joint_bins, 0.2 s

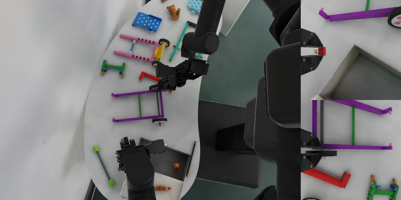R joints 99 -122 -56 -133 -107 3 -58, 345 -134 66, 46 14 -88, 30 -95 0, 12. L joints 76 132 46 -115 -19 11 -41, 441 168 82, 27 -12 -95, -39 89 -23, 17. Camera 329 160 963, 5 -23 -97, -98 -21 0

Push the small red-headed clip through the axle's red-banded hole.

128 128 128 128 128 128 128 0 131 120 137 128 153 127 130 0
